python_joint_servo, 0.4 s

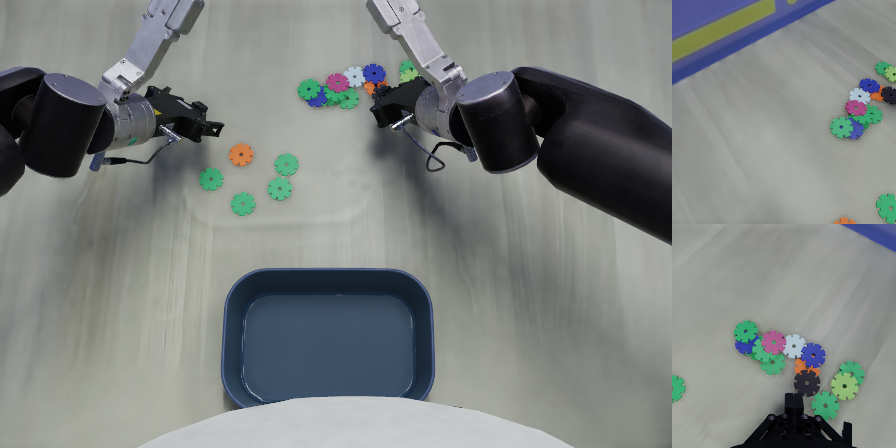R joints 80 35 -106 -81 97 25 -17, 571 -65 65, 54 36 -76, 57 -82 1, 0. L joints -88 45 116 -85 -94 26 4, 547 176 66, 49 -33 -81, -58 -82 -2, 0. Camera 145 -1 860, 30 0 -95, 0 -100 0
right.servo_j([1.402, 0.607, -1.850, -1.410, 1.691, 0.437, -0.289])
right.gripper.move(0.000)
left.servo_j([-1.534, 0.784, 2.027, -1.476, -1.639, 0.448, 0.075])
left.gripper.move(0.000)

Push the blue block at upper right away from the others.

right.servo_j([1.292, 0.523, -1.833, -1.337, 1.714, 0.324, -0.399])
left.servo_j([-1.350, 0.788, 1.950, -1.476, -1.630, 0.278, 0.219])
